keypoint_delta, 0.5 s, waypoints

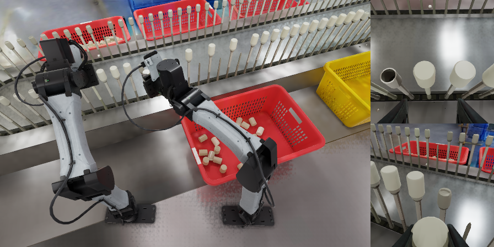R -144 498 524, -62 25 74, 76 -2 64, 27. L -352 477 498, -24 63 74, 95 0 31, 44. Camera 874, -2 84 54, 100 2 0

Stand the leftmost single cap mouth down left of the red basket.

R404596382492512479478513480 L500500500504501501496500499
